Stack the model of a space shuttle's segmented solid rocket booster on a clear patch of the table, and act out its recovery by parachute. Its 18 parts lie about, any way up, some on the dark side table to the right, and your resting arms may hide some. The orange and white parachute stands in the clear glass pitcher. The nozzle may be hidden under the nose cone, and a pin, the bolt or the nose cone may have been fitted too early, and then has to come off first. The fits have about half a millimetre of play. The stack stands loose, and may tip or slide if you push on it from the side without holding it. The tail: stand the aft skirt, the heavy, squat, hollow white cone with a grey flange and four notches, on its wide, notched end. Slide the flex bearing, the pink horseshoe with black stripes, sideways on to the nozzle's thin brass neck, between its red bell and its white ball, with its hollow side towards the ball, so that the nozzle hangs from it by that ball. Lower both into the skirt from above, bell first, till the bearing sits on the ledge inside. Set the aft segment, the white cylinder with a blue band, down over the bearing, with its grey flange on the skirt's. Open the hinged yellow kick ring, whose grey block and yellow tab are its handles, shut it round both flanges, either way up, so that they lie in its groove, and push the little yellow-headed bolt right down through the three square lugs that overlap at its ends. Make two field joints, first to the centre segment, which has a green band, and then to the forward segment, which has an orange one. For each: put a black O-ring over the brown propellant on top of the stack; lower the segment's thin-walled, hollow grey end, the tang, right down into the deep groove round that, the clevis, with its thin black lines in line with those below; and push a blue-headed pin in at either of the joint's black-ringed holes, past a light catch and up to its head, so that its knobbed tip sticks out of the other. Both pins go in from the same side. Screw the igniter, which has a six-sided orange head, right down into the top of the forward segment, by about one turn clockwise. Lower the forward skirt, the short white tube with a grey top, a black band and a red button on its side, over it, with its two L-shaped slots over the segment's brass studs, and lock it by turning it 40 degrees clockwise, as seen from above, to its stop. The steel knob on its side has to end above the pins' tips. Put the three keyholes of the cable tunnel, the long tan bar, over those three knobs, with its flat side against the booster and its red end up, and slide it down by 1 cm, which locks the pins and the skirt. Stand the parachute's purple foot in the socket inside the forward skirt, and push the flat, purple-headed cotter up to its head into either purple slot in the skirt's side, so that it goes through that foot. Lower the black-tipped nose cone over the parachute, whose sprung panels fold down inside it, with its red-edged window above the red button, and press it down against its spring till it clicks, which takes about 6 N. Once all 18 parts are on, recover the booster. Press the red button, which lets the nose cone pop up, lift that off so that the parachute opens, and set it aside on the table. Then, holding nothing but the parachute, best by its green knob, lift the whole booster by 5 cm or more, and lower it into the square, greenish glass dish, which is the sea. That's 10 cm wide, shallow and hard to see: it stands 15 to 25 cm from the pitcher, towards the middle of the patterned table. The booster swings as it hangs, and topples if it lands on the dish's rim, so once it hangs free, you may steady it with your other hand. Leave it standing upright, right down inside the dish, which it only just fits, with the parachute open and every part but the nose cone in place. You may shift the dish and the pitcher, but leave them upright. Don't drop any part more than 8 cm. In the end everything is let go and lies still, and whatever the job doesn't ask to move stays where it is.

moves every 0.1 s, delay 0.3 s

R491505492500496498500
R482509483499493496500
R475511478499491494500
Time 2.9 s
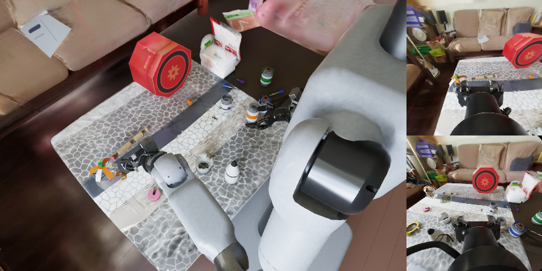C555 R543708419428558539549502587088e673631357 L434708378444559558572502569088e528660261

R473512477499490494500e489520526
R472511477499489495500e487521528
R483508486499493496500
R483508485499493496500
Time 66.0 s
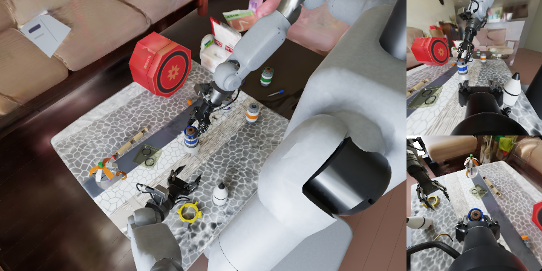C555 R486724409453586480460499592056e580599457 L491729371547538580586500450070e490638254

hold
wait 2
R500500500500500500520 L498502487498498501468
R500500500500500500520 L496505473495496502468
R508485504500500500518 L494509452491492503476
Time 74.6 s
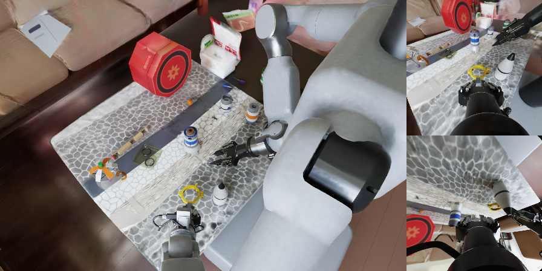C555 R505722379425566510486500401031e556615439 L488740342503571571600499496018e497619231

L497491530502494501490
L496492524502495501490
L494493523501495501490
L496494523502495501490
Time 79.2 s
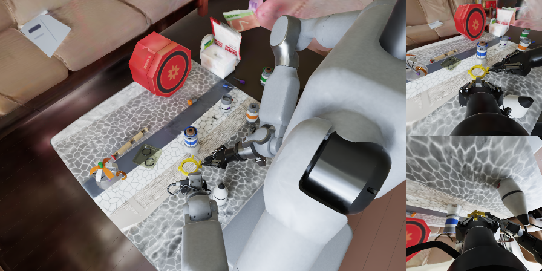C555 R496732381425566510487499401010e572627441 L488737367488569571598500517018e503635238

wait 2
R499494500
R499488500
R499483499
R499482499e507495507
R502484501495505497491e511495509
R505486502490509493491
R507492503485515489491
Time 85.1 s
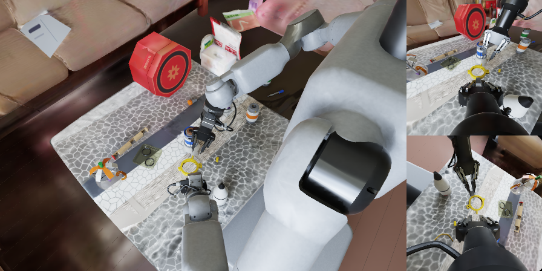C555 R491733390470593480407476528026e587630445 L488737367488569571598500517018e503635238

R499504501500501499485
R500501500500500500489
R499500500
hold
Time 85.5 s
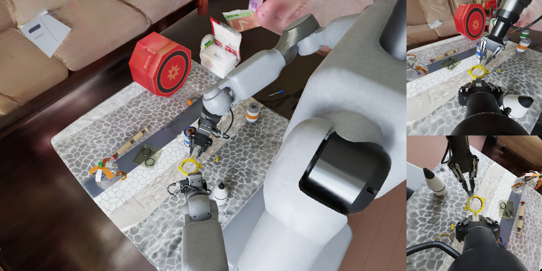C555 R489736390470593480407477528013e584632443 L488737367488569571598500517018e503635238

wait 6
R497501502504494499500
R494502505508488498500
R487501509513480497500
R482500512516475498500
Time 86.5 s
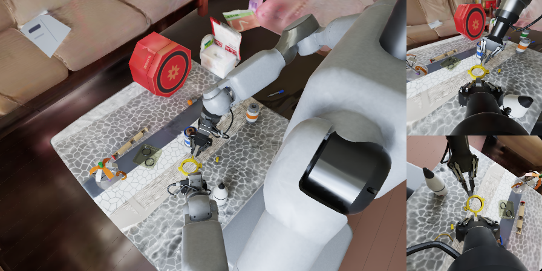C555 R489737390472594481406476524012e581631443 L488737367488570571598500517018e503634238

R478498512518474500500
R480499511518474500500
R480499506517474501500
R478498506517474502500
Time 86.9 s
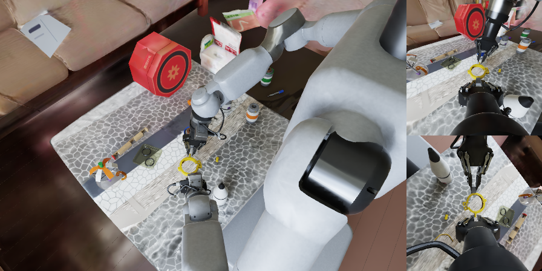C555 R482737394479598495404479482012e566624440 L488737367487570571598500518018e503634238

R480499502517473503500
R479499500516472505500
R480500497515472505500
R481499496514473506500
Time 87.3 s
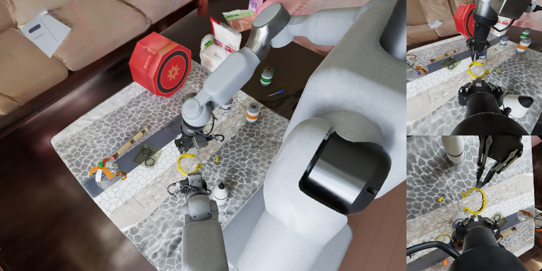C555 R474737395474596510420485442012e553618435 L488737367487570571598500518018e503634238

R483499493511476506500
R487500493509478504500e496500496
R491499493506484503500e502505499
R495500494503490502500
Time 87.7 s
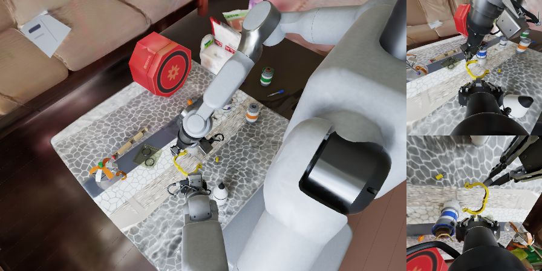C555 R466737393461591516449493415012e547615431 L488737367488570571598500517018e503634238

R498500496501495501500
R499500498
R499499497
R499499497
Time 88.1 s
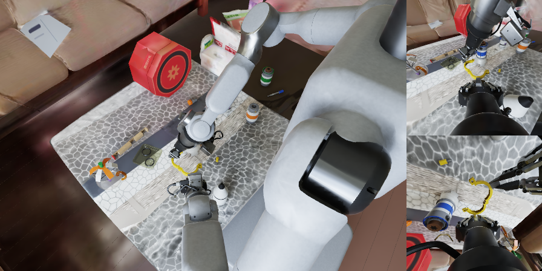C555 R464737392457589515460496409012e546615431 L488737367488570571598500517018e503634238

R499499498
R499499498
R499499498
R499499498
R499499498
R499499498
R500499498
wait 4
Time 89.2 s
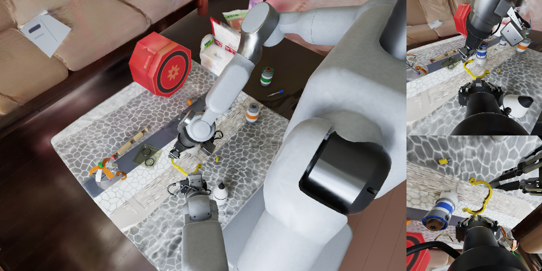C555 R464736392457589515460496408012e546614431 L488737367488570571598500517018e503635239

R501500512498500493500 L500500513
R502500523495500486500 L500500525501500500490
R497497533495501485500 L499497535503500501490
R498498534495501485500e499497501 L499498533
R498499532498501491500e504502503 L500499531502500500490
R497499530 L500499529
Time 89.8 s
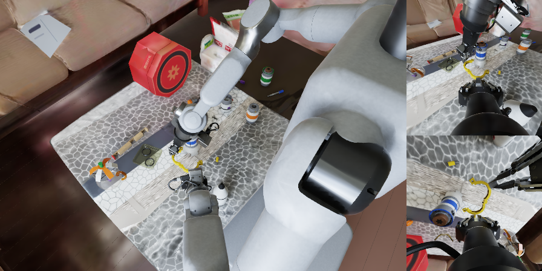C555 R465737398472596510461498408012e546612432 L488738374488569571598500517018e504639243

R502502519 L502502516501500500490
R502501517 L502500515
R502500516 L501501515
R502500519e510504507 L502499517
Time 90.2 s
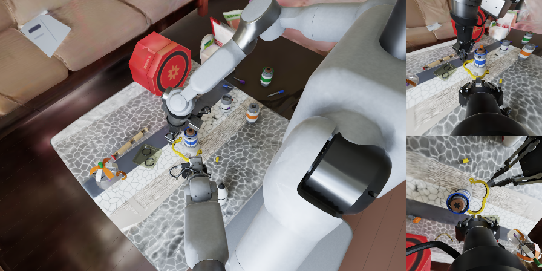C555 R464736409480598508460499408012e547611434 L488737384487567573598499518018e504645250

R501500511e509507504 L501500509
R502501508 L501501506
R502501508 L501502507
R501500511 L502500509
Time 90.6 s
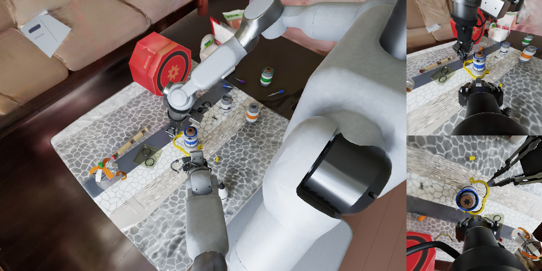C555 R465736414480598508460499408012e549611435 L489737390487567573598499518018e504648253

R501500510 L501500508
R501500510 L501500508
R501500510 L501500509
R501500508 L501500506
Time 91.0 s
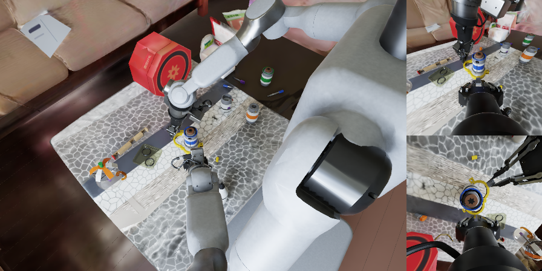C555 R465736416480598508460499408012e550611436 L489737392487567573598499518018e505649255

R501500505e504504502 L500500503
R501501503e504504501
R501501502
hold
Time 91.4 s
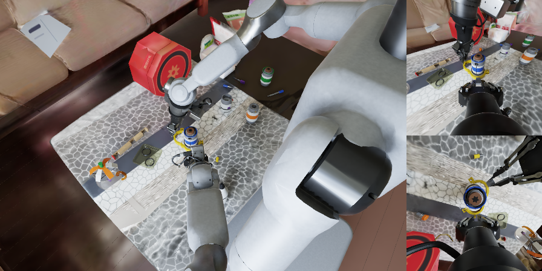C555 R465736418480598508460499408012e551611437 L489737394487567573598499518018e505650257

hold
R500501502
R500501502
hold
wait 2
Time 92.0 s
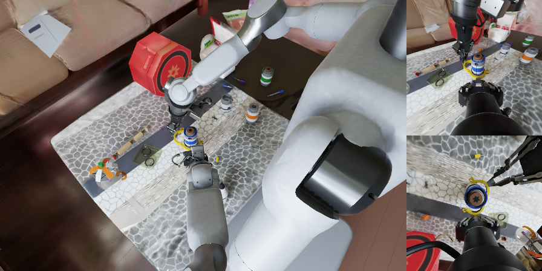C555 R465736419480598508460499408012e551612437 L489737394487567573598499518018e504650257

R500501500 L500501500
R500502500 L501501500499500499490
R500503501499499499500 L501502501
R500503502 L501501502
R500502505 L501500504
R500501504 L501500504
R500501505 L501500505
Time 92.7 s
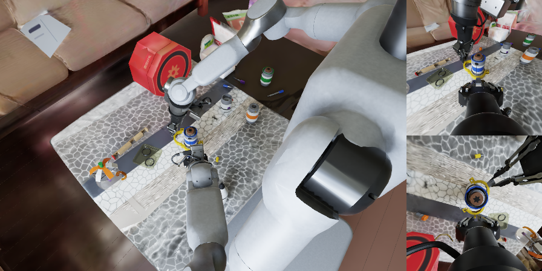C555 R465737419480598507460499408012e551612437 L489738395487568572598499518018e504650258

R500501507 L501500506
R500500508 L501500507
R500500508 L500500507
R500500506 L500499505
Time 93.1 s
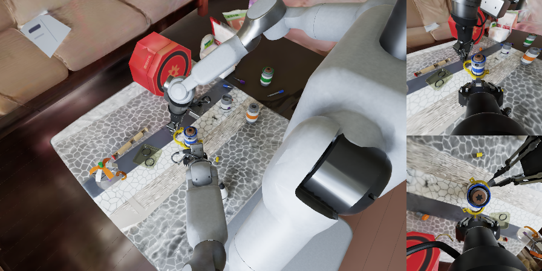C555 R465737421480598507461499408012e551612437 L489738396487568572598499518018e504651259

R500500503
hold
hold
hold
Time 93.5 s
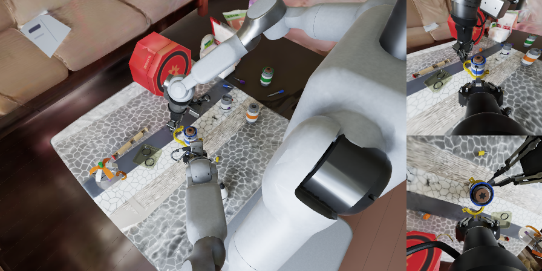C555 R465737422480598507461499408012e552612437 L488738398488568572598499518018e504652261

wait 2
R504499504497508500500
R509499507494516500500
R516501509490526500500
R520502507488532499500
R523501505487534498500
R523500501487533498500
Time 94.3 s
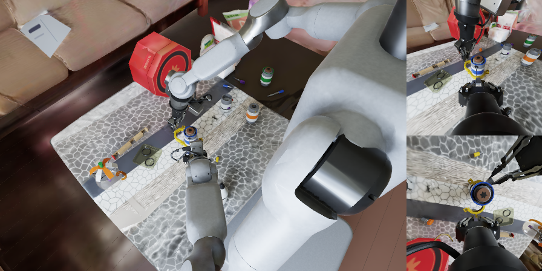C555 R468737425482598503441492419012e556614440 L488738398488568572598499518018e504652261

R524500498486533499500
R524501495486533500500
R525501491486533501500
R524501487485533501500e539508510
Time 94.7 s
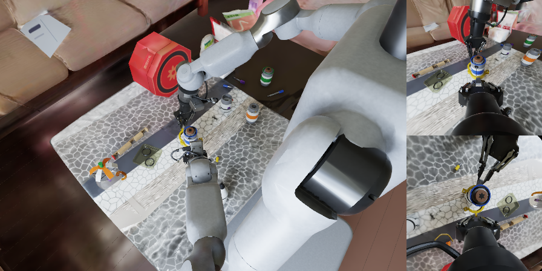C555 R478737427483598493410482460012e568618445 L488738398488568572598499518018e504652261

R518500487488525502500e530505507
R512499491493516502500
R508499490494512501500
R506500492495510501500
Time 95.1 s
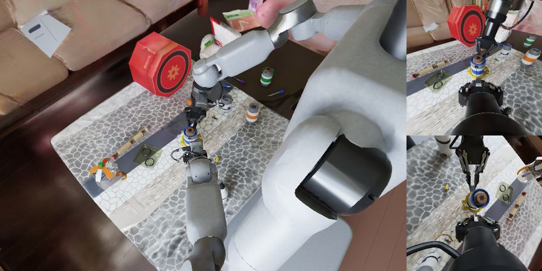C555 R487737424475595483403477510012e582622449 L489738398488568572598499518018e504652261

R505500493496510501500
R506500493496510501500
R507501492496510501500
R508501492496510500500
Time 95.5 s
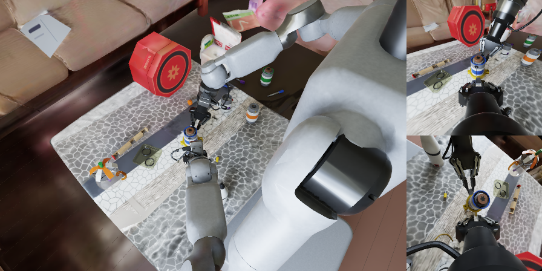C555 R489737422471594481406476525012e588624449 L489738398488568572598499518018e504652261

R506501492497506500500
R505501493
R504502493 L498500499
R504502493 L498500499
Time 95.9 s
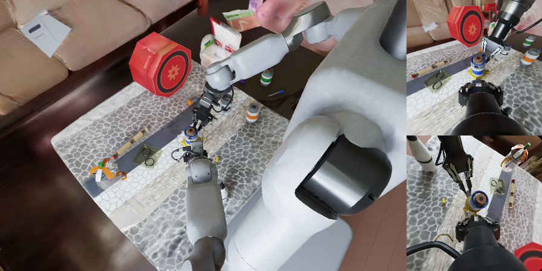C555 R490737422467593482411475537012e592625449 L489738398488568572598498517018e504652261

R504502493 L498500499
R504502494 L498500500
R504502494 L498500500
R504502494 L498500500
R503502495499499499517 L498500500
R502501497499500499517 L498500500
R501501499500500500512
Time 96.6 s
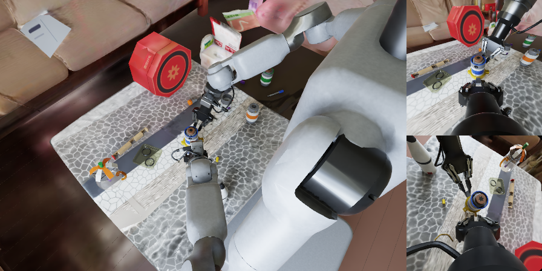C555 R490737421467593482411475538012e593625449 L489738398488568572598498517018e504652261

R499500503
R504486506
R509473508
R518470494496496498500
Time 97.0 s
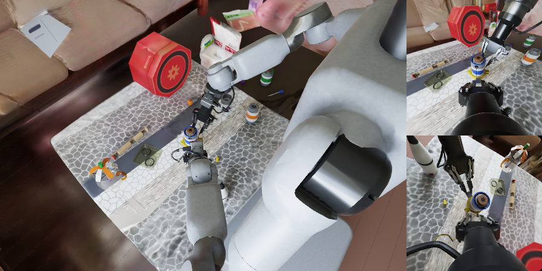C555 R491737420467593481410476537028e595624450 L489738398488568572598499518018e504652261

R527475476491491496500
R534494466487488494500
R537509463486487492500
R534523468489490492500
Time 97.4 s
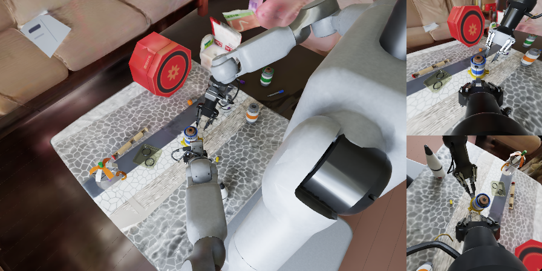C555 R501727415474592470406484531029e598621452 L489738398488568572598499518018e504652261

R526528474491492494500e489509494
R519523483494494496500e489507495
R513517492496496497500
R505508497
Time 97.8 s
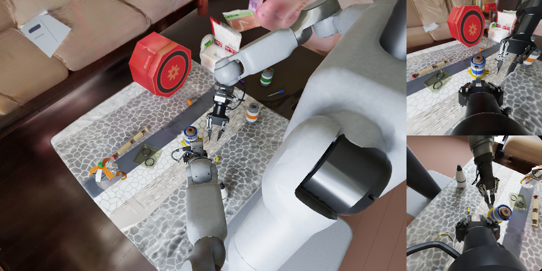C555 R513735401488587452402497518029e598622452 L489738398488568572598499518018e504652261

R502504500
hold
hold
hold
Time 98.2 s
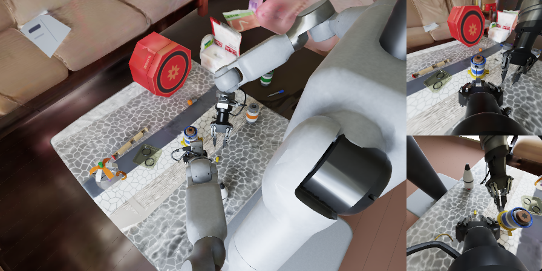C555 R516738400491586450401499516029e595624450 L489738398488568572598499518018e504652261

R498508495
R497515492 L500501500
R500515491
R501513495
R500511496
R500510495
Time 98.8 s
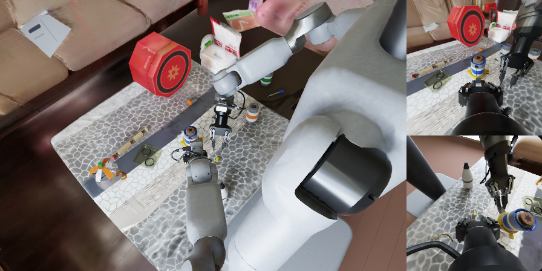C555 R515742397491586449401499516029e594626449 L489738398488568572598499518018e504652261

R501507497
R500506498
R500506498
R500507496
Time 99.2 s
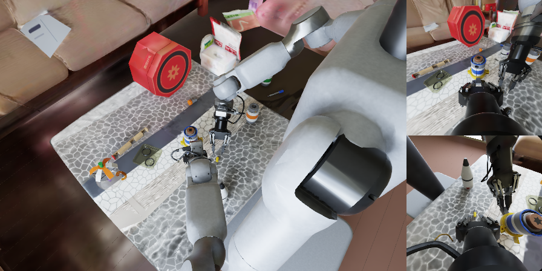C555 R515745396491586450401499516029e592628447 L489738398488568572598499518018e504652261

R501508496
R501506498
R501504500501501500472
R501502500501501500472
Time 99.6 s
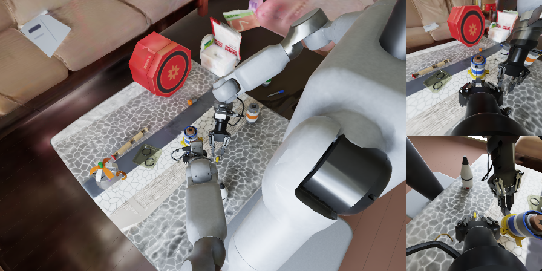C555 R514748394491586450401499516029e592629447 L489738398488568572598499518018e504652261

R502501499500500500482
R502501501500500500491
R501501501500500500491
R501501502500500500491
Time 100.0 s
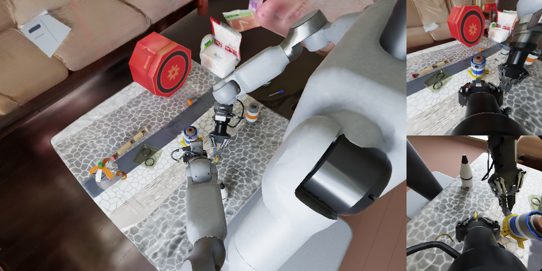C555 R514748394491586450401499517010e591630446 L489738398488568572598499518018e504652261

hold
hold
hold
hold
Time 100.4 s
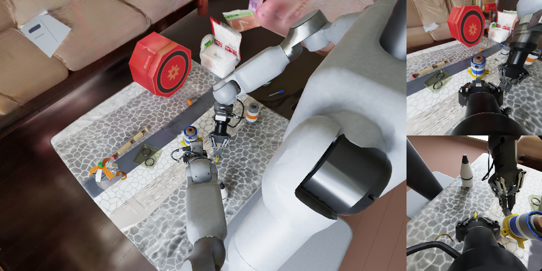C555 R514748394491586450401499516010e592629447 L489738398488568572598499518018e504652261

R501486501
R501472501
R493466503506491507491
R490468504511483513491
R490470504514478516491
R491473506515475518491
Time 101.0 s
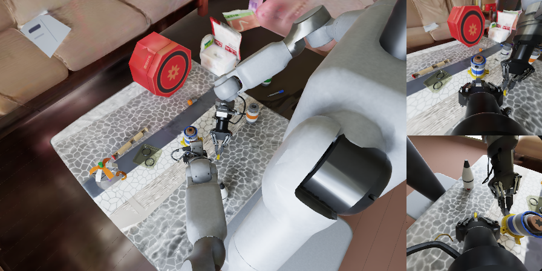C555 R514741396491588453401496512010e594625449 L489738398488568572598499518018e504652261

R490473504515473519491
R491474505515474518491
R490477505515474518491
R490480505516474519491e505478509
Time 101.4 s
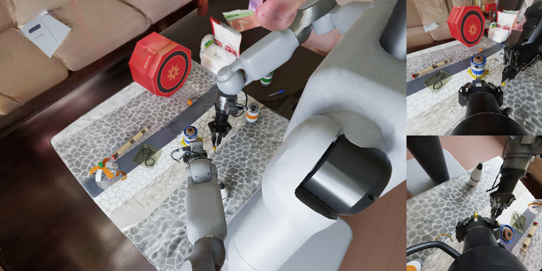C555 R510731400481593469407472474010e596617454 L489738398488568572598499518018e504652261

R492485505516475518491e505480508
R493488505516475518491
R493493506515474518491
R493497506515474517491
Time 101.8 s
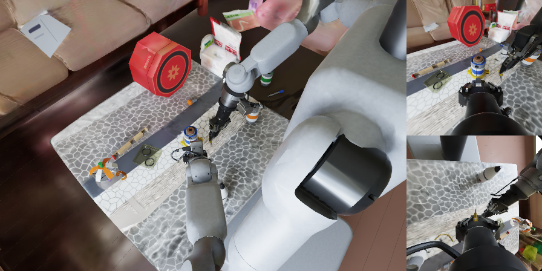C555 R505723404465592481434461435010e599610458 L489738398488568572598499518018e504652261

R492502508516475518491
R492505508516476518491
R494509510516476517491
R493510511516476517491
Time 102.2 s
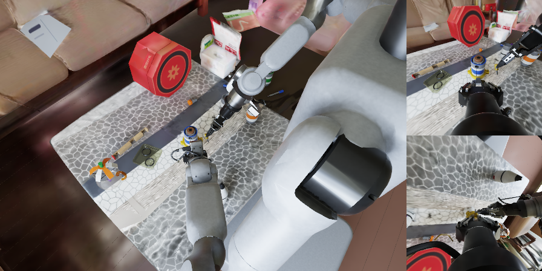C555 R500721406446583484476467409010e601606459 L489738398488568572598499518018e504652261

R494510511514479515491
R495509508512482513491
R497507506509487509491
R499506504506491506491e491500500
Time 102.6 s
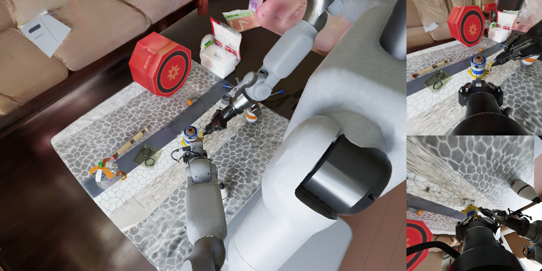C555 R497723410432571481515488402010e601606459 L489738398488568572598499518018e504652261

R498502501503496503491e493499500
hold
R498499500
R498498499
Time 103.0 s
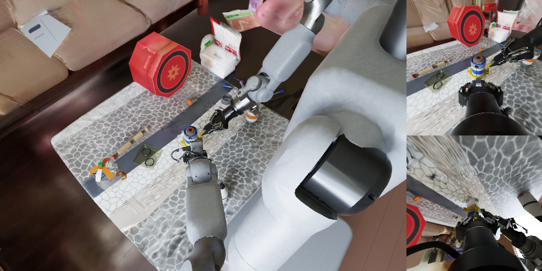C555 R496726412429566478529499404010e599606459 L489738398488568572598499518018e504652261

R498498499
R498498499
R498498499
R498498499
R498498499
R499499499
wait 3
R499501506499500501491
R498501512 L499500500499500500490
R499506516501501501491
R500508513
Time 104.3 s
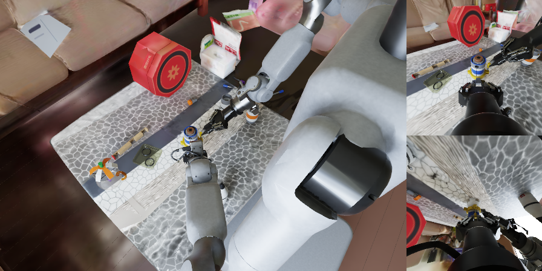C555 R495725412428566477530499405010e599606459 L489738398488568572598499518018e504652261

R501512506
R501514502
R502511499
R502507499
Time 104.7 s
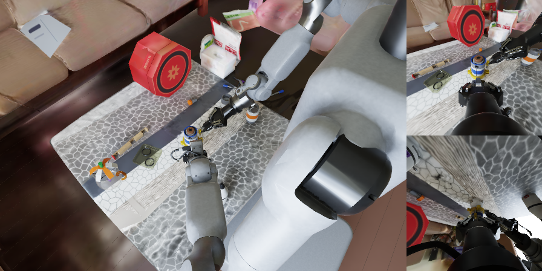C555 R495727416427565478529500404010e599607458 L489738398488568572598499518018e504652261

R501503497
R501502496 Le494498502
R502501495 Le494497502
R503501494
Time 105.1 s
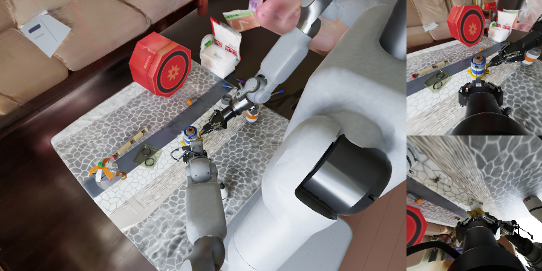C555 R495730415427565478529500404010e598609458 L489738398488568572598499518018e504651261

R503501495
R503502496
R502500498
R502498500
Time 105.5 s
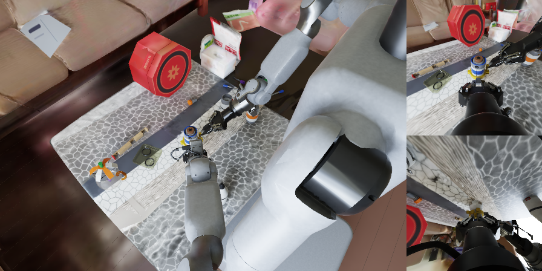C555 R495730415427565479529501404010e597610458 L488738399488569572598499518018e503651262

R502494500
R502492500
R501493500
R502495499
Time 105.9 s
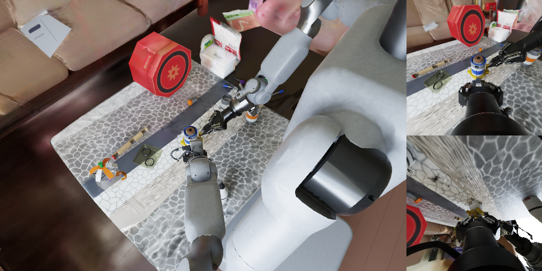C555 R495728415427565478529500404010e598609458 L488738398488568572598499518018e503651261

R502495497
R503498495
R503500494
R503502496
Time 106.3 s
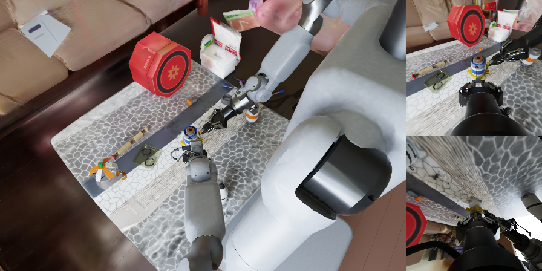C555 R495726414427565478529500404010e599607458 L488738398488568572598499518018e502651261

R503502497 Le495498502
R503502498 Le495498502
R503502499
R503503500
